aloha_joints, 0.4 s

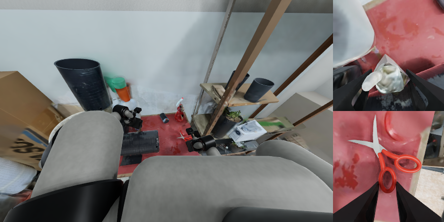R joints 32 22 -17 -138 -1 77 0, 351 -113 37, 35 12 -93, 31 -95 0, 33. L joints -5 48 -12 -111 44 70 1, 478 280 99, 29 -9 -95, -31 -95 0, 65. Torso joints 705. Base. Camera 63 60 690, 69 0 -72, 0 -100 1
[-0.079, 0.843, -0.211, -1.933, 0.772, 1.222, 0.012, 0.72, 0.567, 0.385, -0.291, -2.411, -0.020, 1.348, -0.008, 0.37, 0.705, 0.000, 0.000, 0.000]

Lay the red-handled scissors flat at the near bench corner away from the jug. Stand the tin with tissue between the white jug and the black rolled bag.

[-0.151, 0.794, -0.328, -1.890, 0.708, 1.226, -0.025, 0.65, 0.555, 0.519, -0.291, -2.437, 0.004, 1.321, -0.100, 0.29, 0.705, 0.000, 0.000, 0.001]
